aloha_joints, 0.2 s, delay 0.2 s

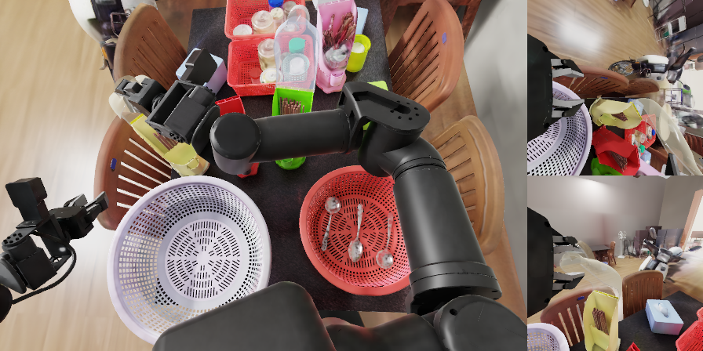R joints 105 -159 -103 -105 -156 -39 -36, 577 127 442, 70 60 -38, -28 -25 -93, 41. L joints -18 95 -26 -127 102 29 24, 452 323 301, 68 -18 -71, -26 -97 0, 47. Camera 131 -68 937, 34 -2 -94, -32 -94 -10
[-0.315, 1.652, -0.458, -2.216, 1.779, 0.509, 0.415, 0.44, 1.826, -2.779, -1.806, -1.833, -2.717, -0.687, -0.624, 0.38]

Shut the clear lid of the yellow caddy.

[-0.315, 1.652, -0.458, -2.216, 1.779, 0.509, 0.415, 0.43, 2.025, -2.623, -1.694, -2.146, -2.557, -0.850, -0.470, 0.51]
